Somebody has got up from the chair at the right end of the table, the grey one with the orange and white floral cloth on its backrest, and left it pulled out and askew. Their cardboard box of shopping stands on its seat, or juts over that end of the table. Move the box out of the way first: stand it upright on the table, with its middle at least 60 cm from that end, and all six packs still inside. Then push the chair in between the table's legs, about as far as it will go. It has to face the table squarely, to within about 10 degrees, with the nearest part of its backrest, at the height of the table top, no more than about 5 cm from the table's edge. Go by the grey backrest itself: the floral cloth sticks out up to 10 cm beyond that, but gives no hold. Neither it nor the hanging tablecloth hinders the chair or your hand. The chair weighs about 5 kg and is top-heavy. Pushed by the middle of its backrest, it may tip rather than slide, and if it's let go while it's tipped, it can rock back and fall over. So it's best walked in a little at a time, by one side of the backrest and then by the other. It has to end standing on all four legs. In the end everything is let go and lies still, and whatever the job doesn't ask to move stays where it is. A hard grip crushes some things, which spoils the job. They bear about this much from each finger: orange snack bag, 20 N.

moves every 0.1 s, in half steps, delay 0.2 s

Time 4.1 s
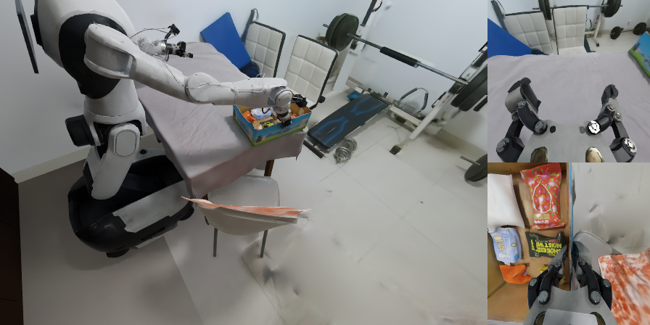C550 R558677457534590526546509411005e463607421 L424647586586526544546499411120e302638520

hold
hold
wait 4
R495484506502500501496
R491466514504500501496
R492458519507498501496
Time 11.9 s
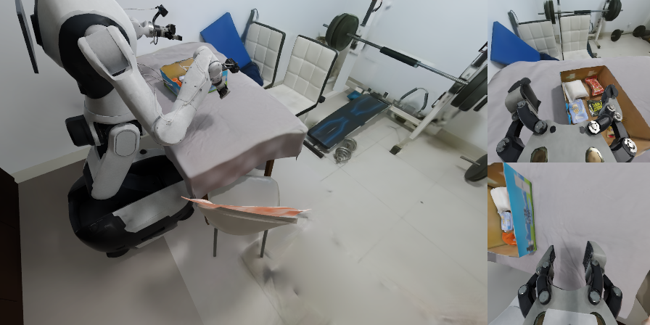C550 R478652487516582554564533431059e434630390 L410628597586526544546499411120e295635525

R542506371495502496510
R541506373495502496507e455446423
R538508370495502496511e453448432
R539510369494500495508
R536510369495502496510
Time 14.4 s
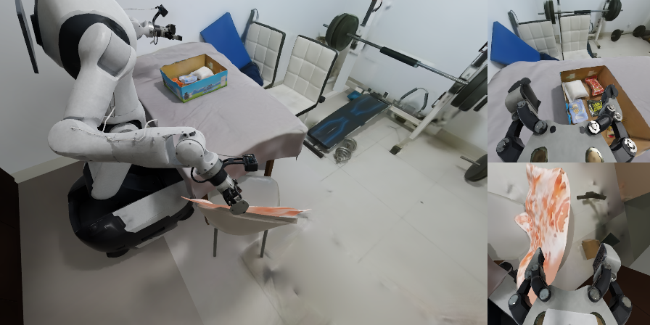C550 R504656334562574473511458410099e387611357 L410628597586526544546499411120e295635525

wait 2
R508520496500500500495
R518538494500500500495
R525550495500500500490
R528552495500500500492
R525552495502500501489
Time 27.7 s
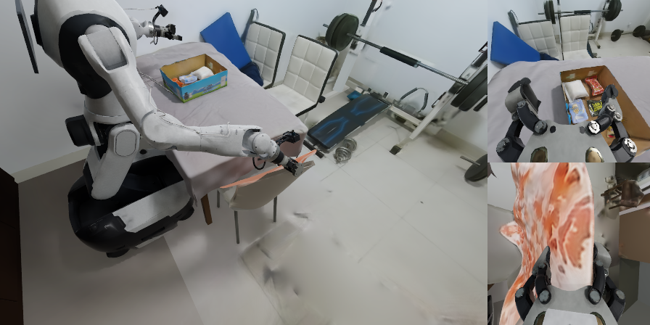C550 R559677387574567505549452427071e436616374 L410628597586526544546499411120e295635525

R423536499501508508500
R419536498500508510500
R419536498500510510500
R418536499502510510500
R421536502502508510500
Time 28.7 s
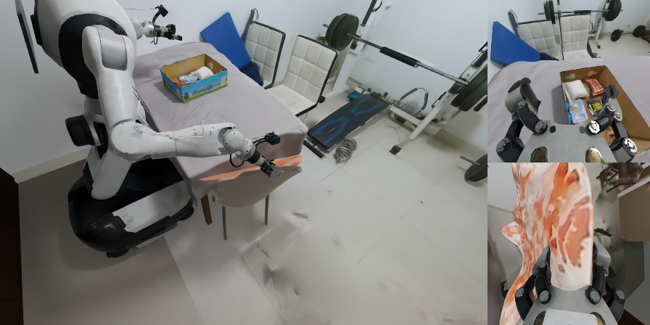C550 R537677383574567493535453419071e418617363 L410628597586526544546499411120e295635525

R455536507501502511500
R455536507502502510500
R455536507502502510500
R456538505501502511500
R455538504501502511500
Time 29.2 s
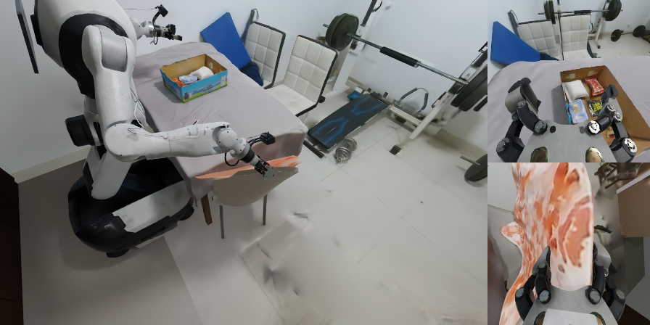C550 R532677383574566491532452418071e414618362 L410628597586526544546499411120e295635525

R459538502501502511500
R465540502501500511500
R469540503501500511500
R471538504501500511500
R471538504501500511500
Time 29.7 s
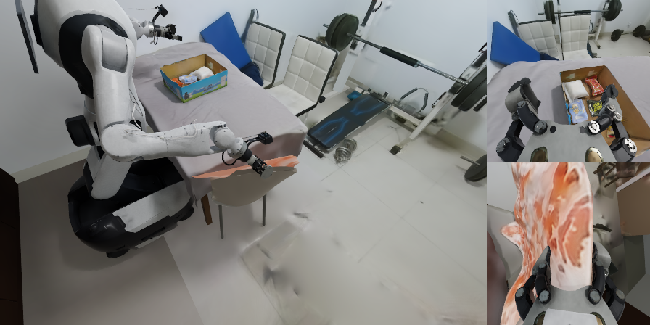C550 R530677383574566490531452418071e412618362 L410628597586526544546499411120e295635525

R469538506501500511500
R471538507501500511500
R471538507501500511500
R472536508502498510500
R472536508502498510500
R472536508502498510500
R483536514501496511500
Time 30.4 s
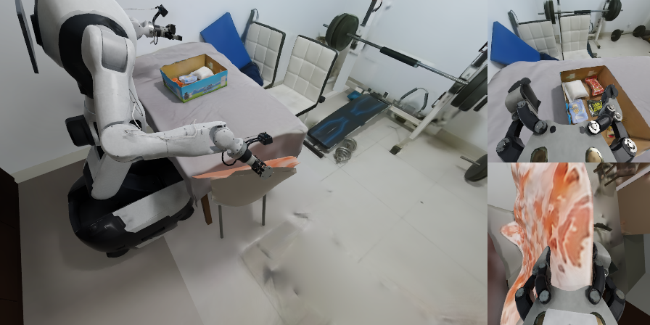C550 R529677383574567489531452418071e412618362 L410628597586526544546499411120e295635525

R493536520501492511500
R501536530502488510500
R506534536502486510500
R510534545502486510500
R509536549502484510500
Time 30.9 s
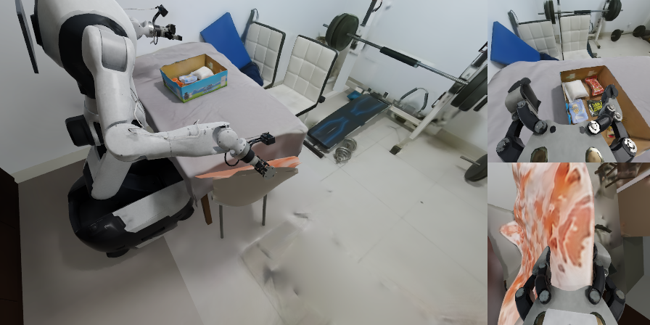C550 R533678384574567491533452419071e415618363 L410628597586526544546499411120e295635525

R509538555502482510500
R507540558504482511500
R508536559502482510500
R508536559502482510500
R507536563502480510500
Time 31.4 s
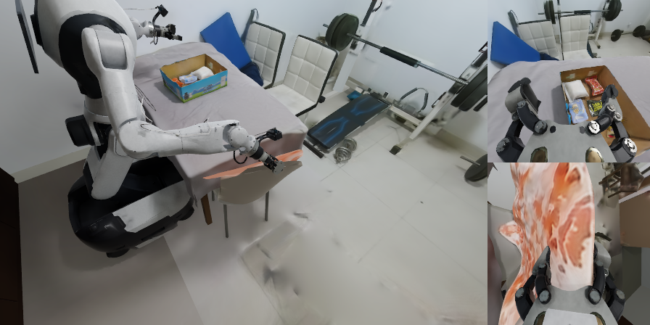C550 R542677391574567497541452423071e423618366 L410628597586526544546499411120e295635525

R506536565502480510500
R504536563501482508500
R502536564502482507500
R499536564504484508500
R497536563502484510500
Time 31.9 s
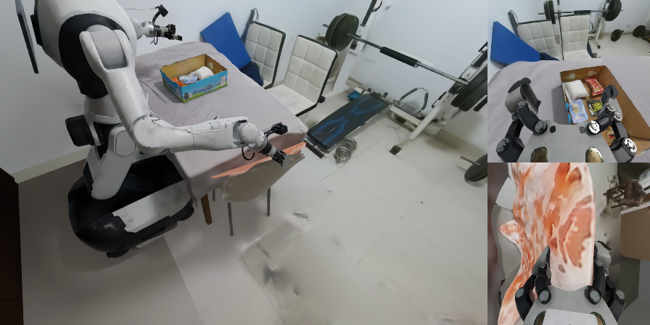C550 R550678400574567506550452428071e431618371 L410628597586526544546499411120e295635525

R493536562502484510500
R490536559502486507500
R471536538502492507500
R454536521504498508500
R439536511502502510500
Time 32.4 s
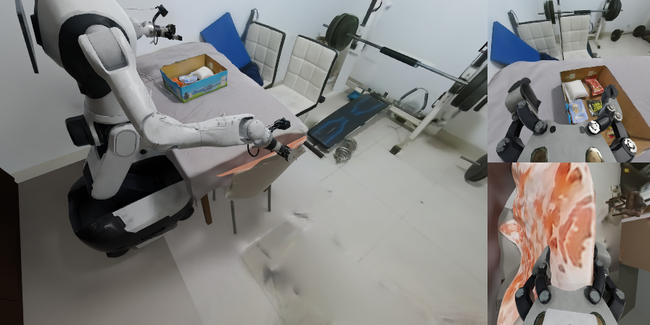C550 R554678408573567511555451432071e435620376 L410628597586526544546499411120e295635525

R430540499501506511500
R426538498501506508500
R422538497501506508500
R419538498501508511500
R419538498501508511500
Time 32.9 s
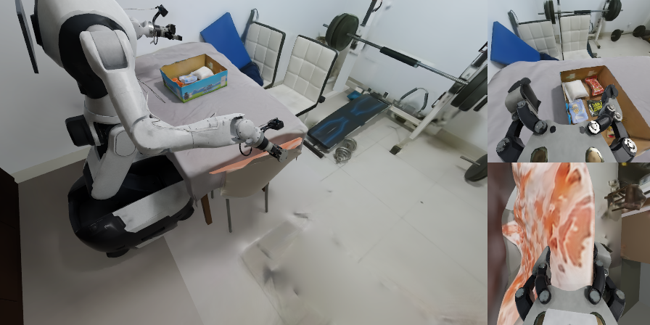C550 R545677406574567506550452428071e428620371 L410628597586526544546499411120e295635525

R420538499502508510500
R419538500502508510500
R425538503501506511500
R429538504501506511500
R456538513501500511500
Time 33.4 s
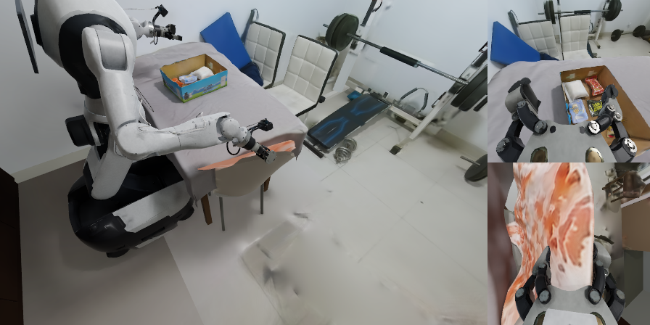C550 R533677404575566500542452423071e419620366 L410628597586526544546499411120e295635525

R478540523500492513500
R494538532500488513500
R501536537501486511500
R504536545502484510500
R504536548502484510500
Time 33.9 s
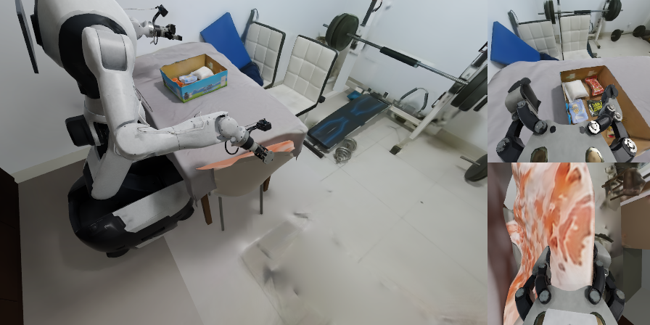C550 R533678404574567499543452424071e419620366 L410628597586526544546499411120e295635525

R502538554502484510500
R501540558501484511500
R498538566501482511500
R496538561502482510500
R486538548502486510500
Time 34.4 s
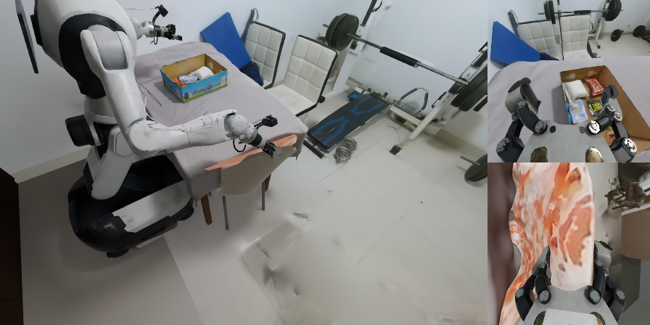C550 R542677413574567507550452429071e427621371 L410628597586526544546499411120e295635525

R480538546502488510500
R480538546501490508500
R480538549502488510500
R477538543502490510500
R474538541502490510500
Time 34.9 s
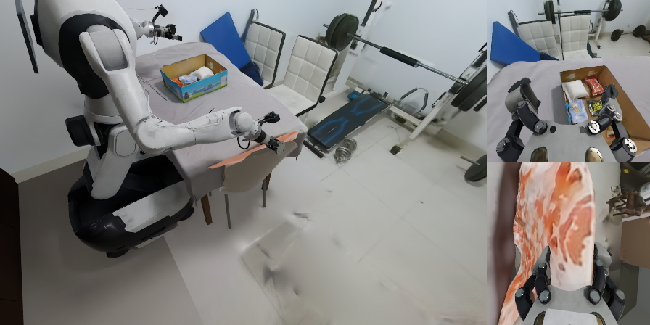C550 R545677418574567510554451431071e430622374 L410628597586526544546499411120e295635525

R474540541502490510500
R475540542502490510500
R474538544502490510500
R473538542502490510500
R471540535502492510500
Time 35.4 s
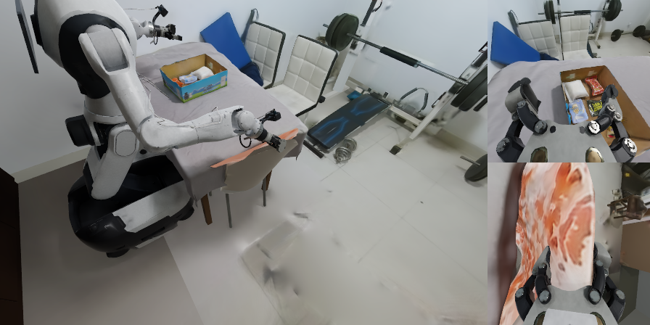C550 R546677422573567512556451433071e432623376 L410628597586526544546499411120e295635525

R469540528502492510500
R468540526500494510500
R468540526500494510500
R470538524501494508500
R470538524502494510500
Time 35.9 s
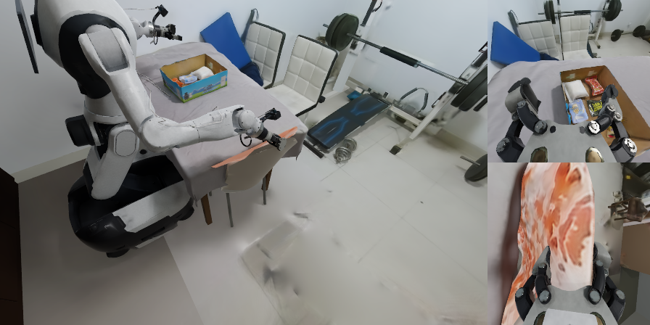C550 R547677423573567513557452433071e433623377 L410628597586526544546499411120e295635525

R470538524502494510500
R470538524502494510500
R453538519502498510500
R440538515502500510500
R437540513501502511500
R450540513501498511500
R452540514501498511500
